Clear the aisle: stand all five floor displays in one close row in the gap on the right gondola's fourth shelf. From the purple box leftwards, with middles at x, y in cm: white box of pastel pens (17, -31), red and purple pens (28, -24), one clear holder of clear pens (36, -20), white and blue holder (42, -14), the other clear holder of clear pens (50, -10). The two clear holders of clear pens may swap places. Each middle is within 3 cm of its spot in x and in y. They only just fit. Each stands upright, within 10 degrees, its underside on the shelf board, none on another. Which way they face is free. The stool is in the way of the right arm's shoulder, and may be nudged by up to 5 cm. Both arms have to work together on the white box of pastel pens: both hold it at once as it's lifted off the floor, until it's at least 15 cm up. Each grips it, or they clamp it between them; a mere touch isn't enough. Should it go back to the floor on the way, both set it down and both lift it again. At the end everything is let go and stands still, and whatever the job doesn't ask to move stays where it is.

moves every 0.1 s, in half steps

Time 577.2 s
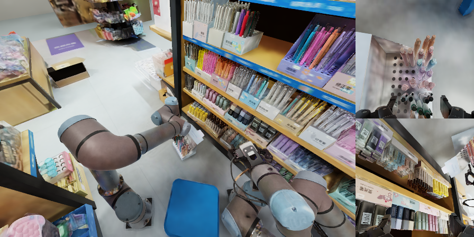C550 R566637329505549587400505503088 L495712384513597478414500449066

L489500480500432500490
L489500480500432500490
L489500480500432500490
L489500480500432500490
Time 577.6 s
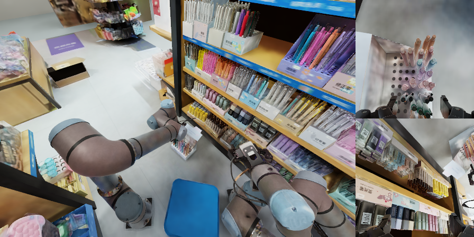C550 R566637329505549587400505503088 L493712381519597483432500427066

L489500480500434500490
L489500480500436500490
L490500484500450500490
L492500485500452500490
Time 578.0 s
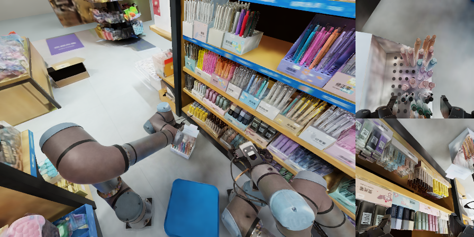C550 R566637329505549587400505503088 L492712379522597488453500412066

L492500487500454500490
L494500489500458500490
L494500489500458500490
L494500489500460500490
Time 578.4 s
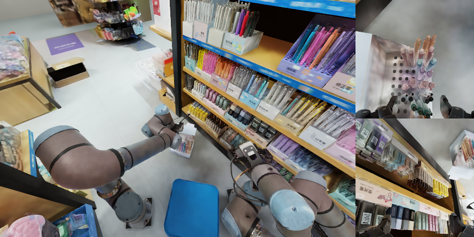C550 R566637329505549587400505503088 L491712378524597492470500405066

L494500489500462500490
L494500489500466500490
L495500491500470500490
L495500491500472500490
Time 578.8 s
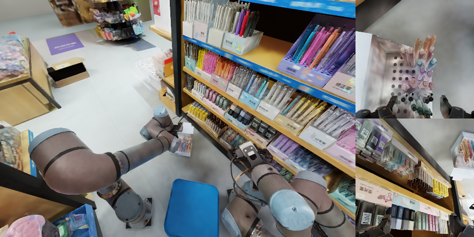C550 R566637329505549587400505503088 L490712377525597496484500401066

L495500491500474500490
L495500491500474500490
L495500491500476500490
L497500493500478500490
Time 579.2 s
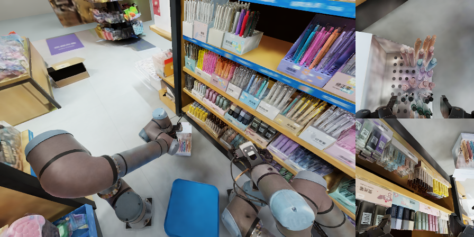C550 R566637329505549587400505503088 L490712376525597499494500400066

L499500496500484500514
L498500498500490500510
L500500498500496500510
L500500498500498500510
